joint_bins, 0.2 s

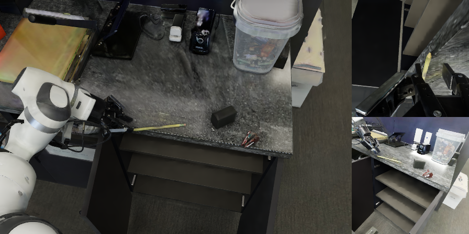R joints 61 79 -53 -56 11 110 101, 692 278 299, 22 -63 -74, 94 34 -1, 36. Camera 228 6 1110, 54 14 -83, 24 -97 0

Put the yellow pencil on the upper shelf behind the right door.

127 131 128 128 128 130 130 103
